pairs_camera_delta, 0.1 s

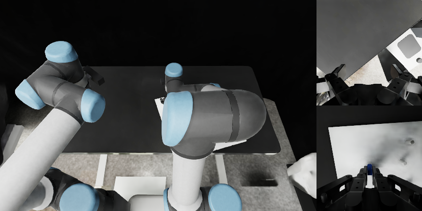R 74 2 1074, 2 54 84, 98 -19 10, 9. L -275 15 773, -1 57 82, 75 54 -38, 85. Camera 942, -1 -54 -84

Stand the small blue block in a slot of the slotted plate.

R: position x=+0 y=-10 z=-14 rotation rx=+0.2 ry=+0.0 rz=+0.0 grip=-9 | L: position x=+0 y=+0 z=+0
